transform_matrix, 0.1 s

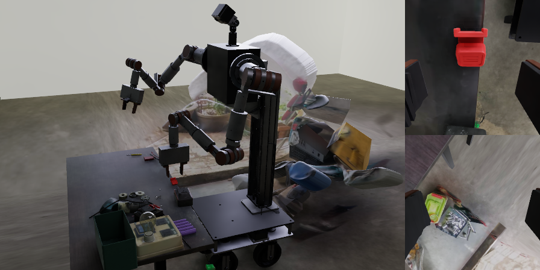R 572 -443 229, 25 2 -97, 62 -77 15, 72. L 464 202 64, 0 0 -100, -100 -5 0, 62. Base. Camera 901 1811 873, -32 -88 -34, -94 34 0
right matrix: 0.741 0.622 0.253 0.572 0.639 -0.769 0.018 -0.443 0.205 0.148 -0.967 0.229; gripper: 0.072
left matrix: 0.050 -0.999 0.002 0.464 -0.999 -0.050 -0.003 0.202 0.003 -0.001 -1.000 0.064; gripper: 0.062
base: 0.000 0.000 0.000

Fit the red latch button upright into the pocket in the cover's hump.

right matrix: 0.741 0.622 0.253 0.573 0.639 -0.769 0.018 -0.443 0.206 0.148 -0.967 0.229
left matrix: 0.052 -0.999 0.006 0.465 -0.999 -0.052 -0.008 0.200 0.008 -0.005 -1.000 0.063; gripper: 0.057
